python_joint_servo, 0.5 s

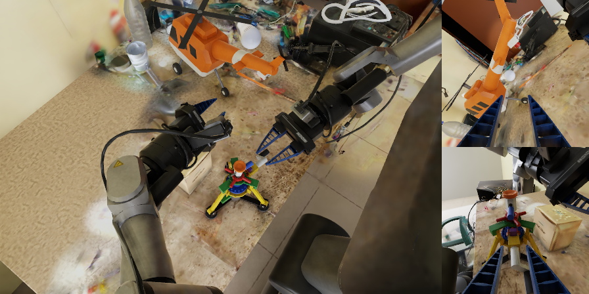R joints -4 -66 54 -102 5 -31 -59, 236 -94 140, 34 89 -30, 93 -36 0, 34. L joints -47 22 -51 -53 -39 -54 65, 394 -113 192, 0 -98 -17, -71 13 -70, 36. Camera 156 215 733, 27 -40 -88, -82 -57 0
right.servo_j([-0.066, -1.146, 0.943, -1.776, 0.082, -0.544, -1.029])
right.gripper.move(0.034)
left.servo_j([-0.827, 0.391, -0.886, -0.928, -0.682, -0.939, 1.140])
left.gripper.move(0.036)

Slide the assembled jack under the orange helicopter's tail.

right.servo_j([-0.181, -1.140, 1.020, -1.765, 0.163, -0.498, -0.923])
left.gripper.move(0.037)
